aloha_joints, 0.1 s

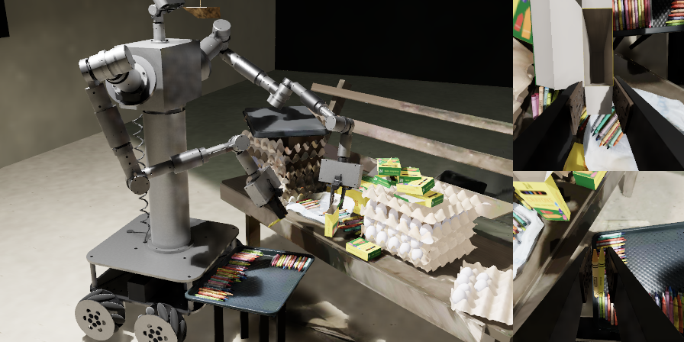R joints 116 -113 -110 -85 -12 74 48, 442 -62 109, 56 7 -83, -5 -99 -12, 14. L joints 20 99 -41 -29 -75 67 61, 602 95 102, -4 -27 -96, -99 13 1, 28. Camera 940 -1675 884, -32 88 -34, 94 35 0
[0.352, 1.731, -0.709, -0.510, -1.311, 1.172, 1.071, 0.36, 2.026, -1.980, -1.924, -1.478, -0.208, 1.284, 0.844, 0.18]

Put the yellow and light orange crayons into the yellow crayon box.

[0.348, 1.735, -0.705, -0.503, -1.308, 1.175, 1.065, 0.31, 2.011, -1.957, -1.976, -1.535, -0.319, 1.167, 0.933, 0.13]
